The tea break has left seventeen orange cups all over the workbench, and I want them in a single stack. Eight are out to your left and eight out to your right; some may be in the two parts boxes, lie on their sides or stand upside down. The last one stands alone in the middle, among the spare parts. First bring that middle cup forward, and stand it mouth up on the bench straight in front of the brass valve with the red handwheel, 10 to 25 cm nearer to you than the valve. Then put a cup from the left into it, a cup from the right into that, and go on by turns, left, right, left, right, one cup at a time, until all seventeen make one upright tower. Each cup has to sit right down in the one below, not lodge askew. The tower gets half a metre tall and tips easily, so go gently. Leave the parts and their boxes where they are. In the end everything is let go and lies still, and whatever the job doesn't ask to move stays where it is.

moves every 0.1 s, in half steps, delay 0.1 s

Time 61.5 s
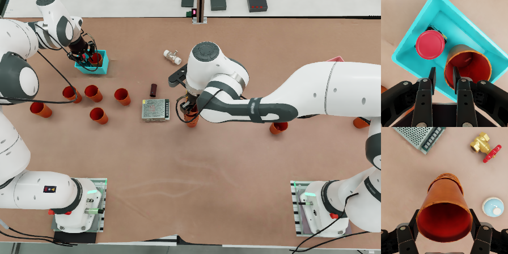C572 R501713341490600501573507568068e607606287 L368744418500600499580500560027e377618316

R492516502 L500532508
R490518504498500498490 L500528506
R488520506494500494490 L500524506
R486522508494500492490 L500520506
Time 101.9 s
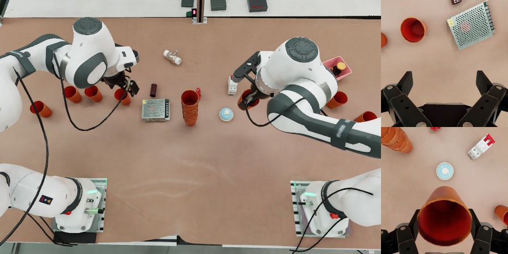C572 R545686341487598515569498572068e637593252 L421706354497600500596503472088e381593252

R334404515498472510490 L316550482504450492500
R330418519500472508490 L316550484506450494500
R336444521500474506490 L316548486506452496500
R340464521498476506490 L314548486506452498500
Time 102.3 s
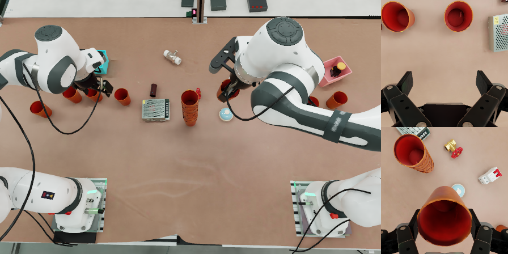C572 R525674342481597516561498579068e632593259 L397712354499600500600501494088e378593248

R354486517498480504490 L312548488506454500500
R366500515496486504490 L312548488506454500500
R388514512496492502490 L314552490504454500500
R404522510494496500490 L316558494502454500500
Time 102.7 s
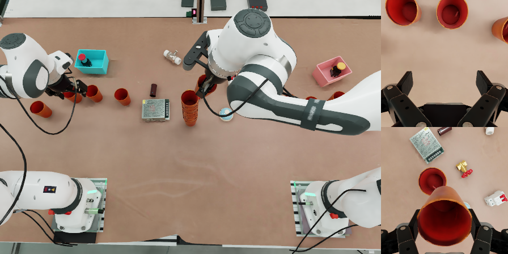C572 R506674344478596515553498585068e623596271 L365719354499600503598500522088e377593250

R428530507 L320562497502456500500
R446534505 L324564501500458500500
R464530501 L334560503500462500500
R474524500 L342554507500464502500
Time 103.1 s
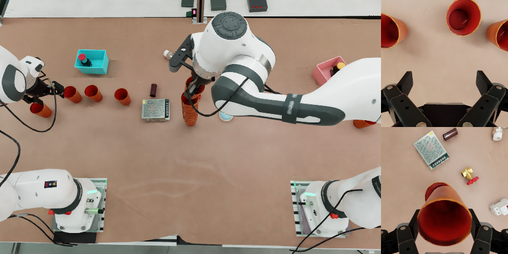C572 R501680345480597513553499585068e618598277 L340726354499600504590499544088e374593259

R476514500 L362552509500472502500
R478506500 L378552508498478500500
R478502500 L402552506498486500500
R478500500 L418552506500494498500
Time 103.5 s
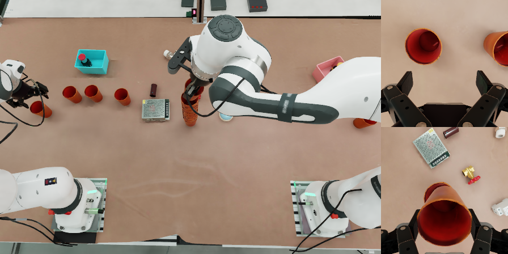C572 R501681345480597513553499585068e617599278 L322733354497600502584502555088e369594271

R478500500 L442550507
R478500500 L458550505
R478500500 L476544504
R480502500 L486538502
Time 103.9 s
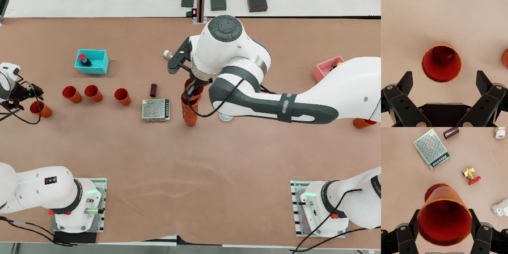C572 R500681345479597513553500585068e617599279 L316739355496600501584502555088e367596278

R486500500 L492526500
R492500502 L494518498504500496500
R498498504 L496510498504500496500
L498506498504500496500
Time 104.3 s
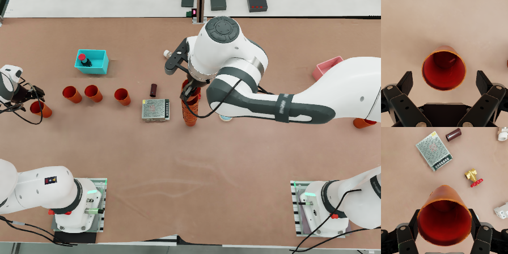C572 R498681345478597513553501585068e616599279 L315742355496600501584503555088e366597282

L498504498504500496500
L498504498504500496500
L498504498504500494500
L498504498504500494500
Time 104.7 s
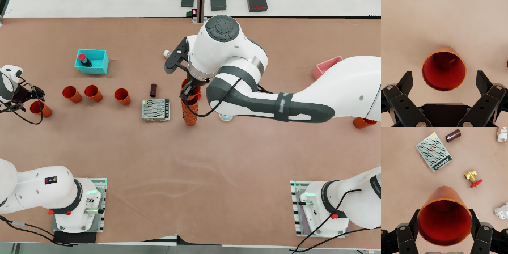C572 R498681345478597513553501585068e616599280 L315742355497600501584502555088e366597282

L498504498
L498502498
hold
hold
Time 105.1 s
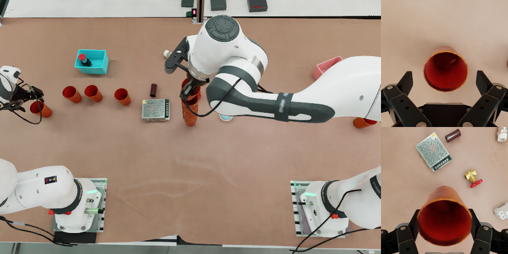C572 R498681345478597513553501585068e616599280 L314743355498600502584500555088e365597282

L504500500
L504500500
hold
hold
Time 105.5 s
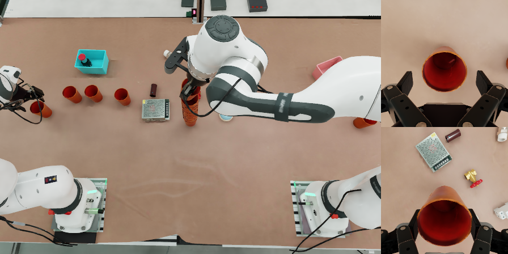C572 R498681345478597513553501585068e616599279 L315743355499600503584500555088e365597282

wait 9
R502502498 L500506500502500502500
R502504496 L498512504
R502504496 L498514504
R502510496 L498518504
R504514496 L498520504
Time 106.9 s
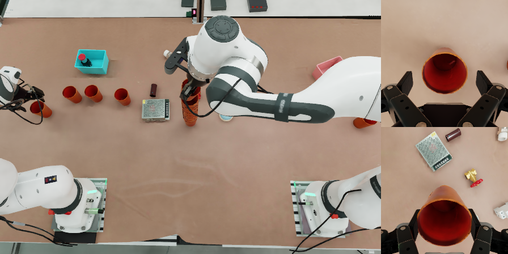C572 R498682345479597513553501585068e616599279 L315744356498600504584500555088e365598283

R504514498 L498518502
R502514498 L498518502
R502512500 L498518502
R500510500 L498516504
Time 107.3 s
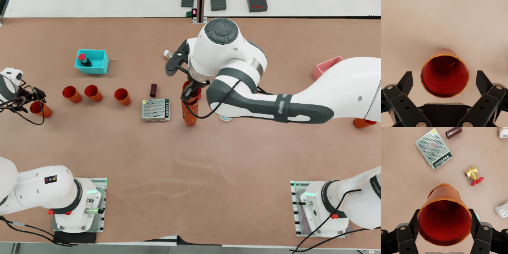C572 R499684344480597512553500585068e616599279 L315746355498600504584500555088e364599285

R500510502 L498516504
R498512502 L498518504
R498510502504500506490 L498516504
R498510502504500506490 L498518504
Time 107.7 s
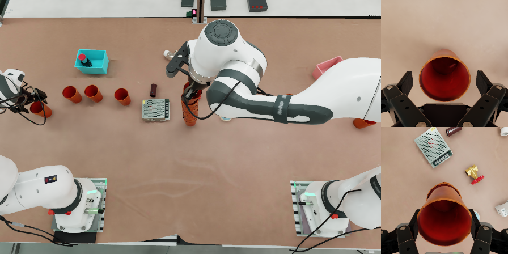C572 R499685344480597512553501585068e616599279 L315749355498600504584500555088e364600287

R500512500 L498518504
R500508500 L498516504
R498510502500500500490 L498510504
R496512504498500496490 L498506502
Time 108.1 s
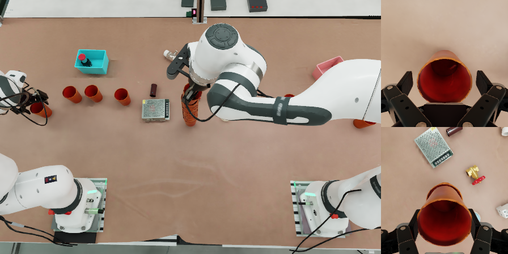C572 R500687344480597512553500585068e616599279 L315751355498600503584500555088e364600288

R494512506496500494490 L498502504
R492516508494500490490 L498500502
R484518510492500488490
R476520512490500490490
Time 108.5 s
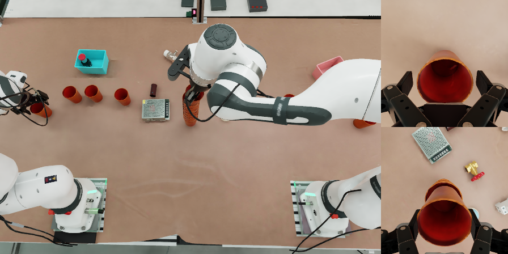C572 R502688343485598511552499585068e615600280 L315751355498600503584500555088e363600289

R470524513490502490490 L500500502
R468526513488502490490 L502500500
R470526513490504490490
R470526513490504490490
